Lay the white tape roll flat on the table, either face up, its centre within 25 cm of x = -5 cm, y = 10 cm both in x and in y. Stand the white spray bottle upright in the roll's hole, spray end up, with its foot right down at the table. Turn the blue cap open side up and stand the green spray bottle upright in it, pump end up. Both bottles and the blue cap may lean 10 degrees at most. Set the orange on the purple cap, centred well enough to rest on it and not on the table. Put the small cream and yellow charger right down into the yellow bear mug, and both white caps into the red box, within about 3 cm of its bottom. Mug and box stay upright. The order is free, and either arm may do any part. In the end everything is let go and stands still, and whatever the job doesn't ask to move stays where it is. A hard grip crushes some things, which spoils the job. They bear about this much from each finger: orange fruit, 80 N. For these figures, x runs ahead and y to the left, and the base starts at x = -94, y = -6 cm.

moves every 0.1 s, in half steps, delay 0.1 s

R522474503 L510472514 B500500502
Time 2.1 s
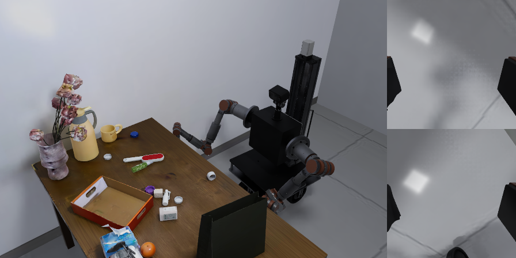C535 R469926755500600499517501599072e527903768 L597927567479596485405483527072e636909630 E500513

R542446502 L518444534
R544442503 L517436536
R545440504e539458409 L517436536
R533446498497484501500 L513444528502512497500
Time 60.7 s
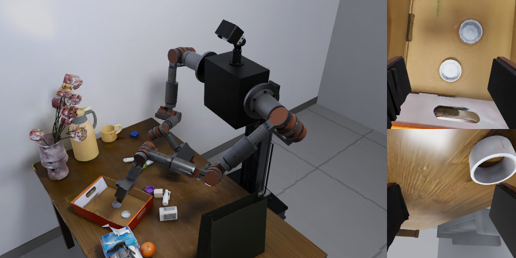C535 R499813598550583477536505593060e472777687 L416795539461591514537501593057e520742516 E500550

R403522418510472556500e463430385
R392502423511470559500e467420390
R387484432512472560500e474416401
R388470444512474557500e482418416
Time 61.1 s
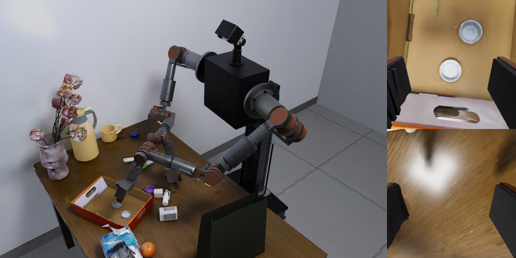C535 R477818582514599492512507599060e465763665 L416795539461591514537501593057e520742516 E500550

R403460456511478547500e489428434
R425458465508484536500e493442451
R455474481505492522500e496466472
R482488491502498508500e499486490
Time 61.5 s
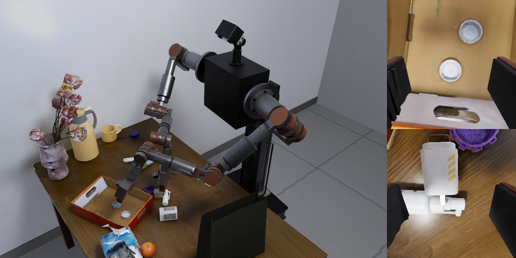C535 R458811574483598499496500600060e463749651 L416795539461591514537501593057e520742516 E500550

R497496498
hold
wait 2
R497508498500498500495
R495516497500498500495
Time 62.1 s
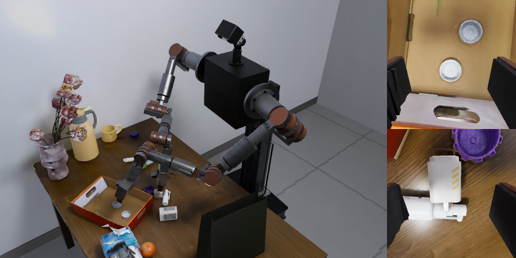C535 R457811573480598500495499600058e463748650 L416795539461591514537501593057e520742516 E500550

R494516499500498500495
R494514499
R494514499e484492499
R496512500e481490500
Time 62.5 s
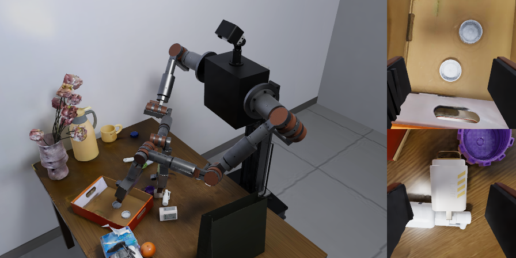C535 R456814573481598499493500600053e462748650 L416795539461591514537501593057e520742516 E500550

R496508500
R496508500
R497510501
R497510501
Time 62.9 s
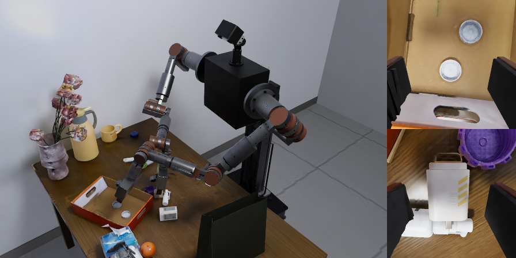C535 R455817572480598499493500600053e461747650 L416795539461591514537501593057e520742516 E500550

R497508501
R500506500e487492499
R500506500e484490499
R496504500
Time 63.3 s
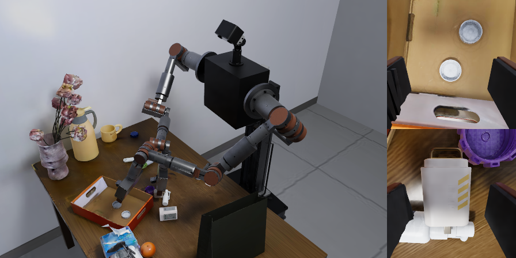C535 R455819573481598499493499600053e460746650 L416795539461591514537501593057e520742516 E500550

R496502500
R497504501
R498504499
R499504502
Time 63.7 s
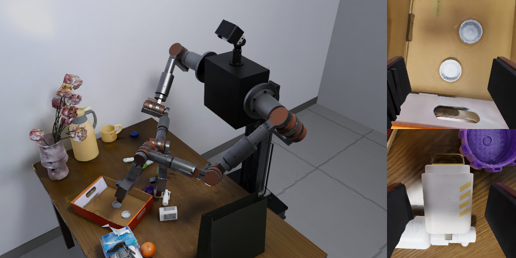C535 R454820572480598499493499600053e459746650 L416795539461591514537501593057e520742516 E500550

R499504502
R500504500
R498504499e489492498
R498504499e487490499
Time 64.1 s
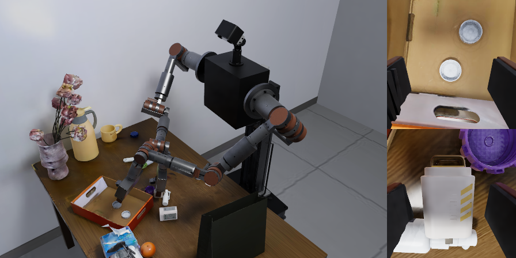C535 R455821572481598499493499600053e459746650 L416795539461591514537501593057e520742516 E500550

R497502501
R497504501
R497504501
hold
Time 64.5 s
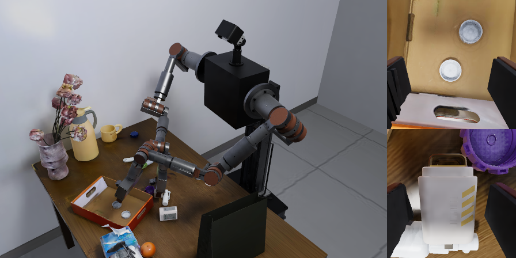C535 R454821572480598499493500600053e458745650 L416795539461591514537501593057e520742516 E500550

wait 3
R500500500500500500495
R500500500500500500495
R500498500500500500490
R500500500500500500490
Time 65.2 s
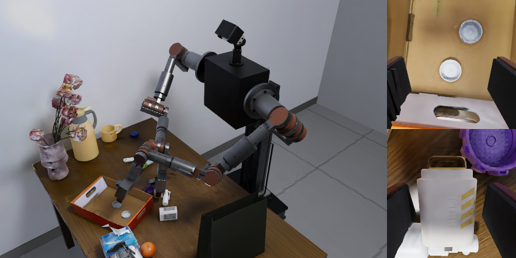C535 R454822572480598499493499600046e457745650 L416795539461591514537501593057e520742516 E500550

R500500500500500500490
R500498500500500500490
R500500500500500500490
R500500500500500500490
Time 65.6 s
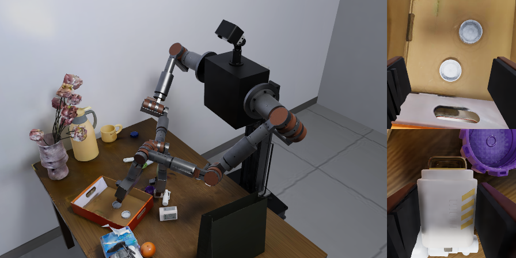C535 R454822572480598499493500600034e457745650 L416795539461591514537501593057e520742516 E500550

R500500500500500500495
R501500498500500500495
R500464500500500500495
R500430500500500500505
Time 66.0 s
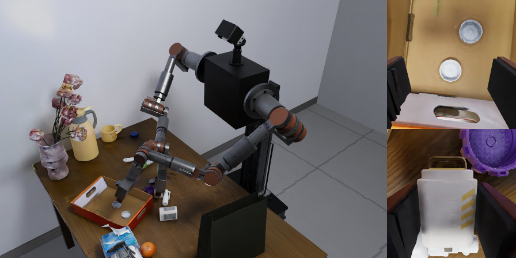C535 R454820573480598500493499600034e457744649 L416795539461591514537501593057e520742516 E500550

R498420496
R498420496
R498454496
R499488497
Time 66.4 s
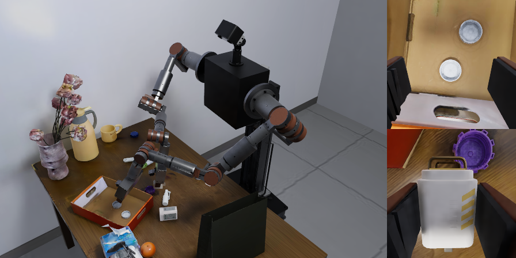C535 R454805572480598499493499600034e454741649 L416795539461591514537501593057e520742516 E500550

hold
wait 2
R494502506e495504504
R481502519503502492500e486514515
R461500537503506483500e473526528
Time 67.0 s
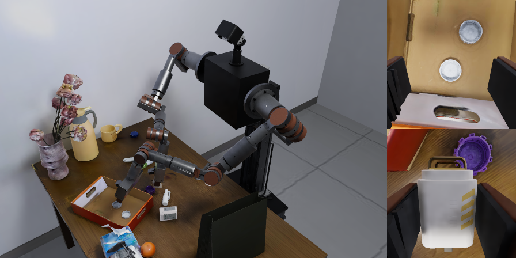C535 R453804573481598500493499600034e452742650 L416795539461591514537501593057e520742516 E500550

R437498555502510478500e460536546
R410496576502514475500e451542559
R387494597502516475500e445546572
R370488617499518478500e442546584
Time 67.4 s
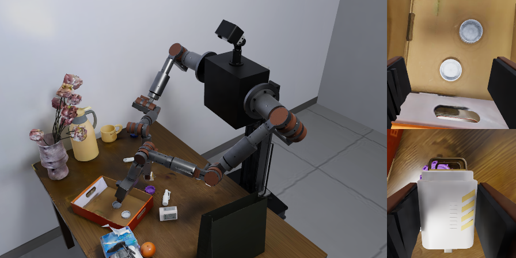C535 R438803587498600502500498600034e444750660 L416795539461591514537501593057e520742516 E500550

R355482638496518483500e441546598
R349478658496518488500e441540605
R357470672496518495500e446534608
R366464680496518502500e452526609
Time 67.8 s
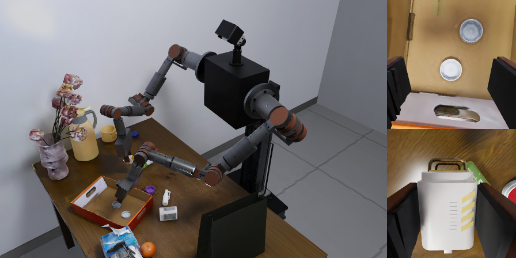C535 R407797618510599499512500599034e432758680 L416795539461591514537501593057e520742516 E500550

R386458674496514507500e458516604
R408454662499512509500e465508594
R435458634503510511500e471502576
R454466599503506511500e480498558
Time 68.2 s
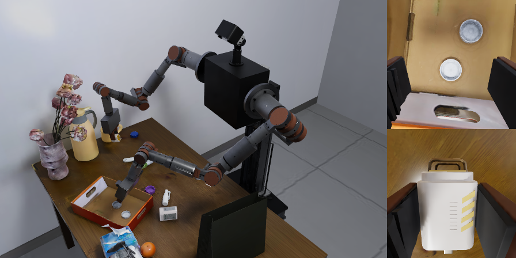C535 R385788653505600496522502598034e423761700 L416795539461591514537501593057e520742516 E500550

R473480558501502506500e489498533
R491492522e497498512
R500498504
hold
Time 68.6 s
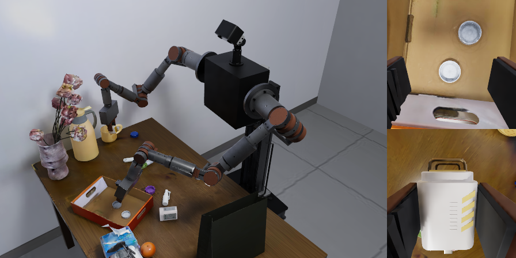C535 R380784665502600497524502597034e421761709 L416795540462591514538501593057e519742516 E500550

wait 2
R488512519501500503500e506508518
R460542572501500510500e516522562
R436566632504500517500e528534610
R427566669510498522500e535528633
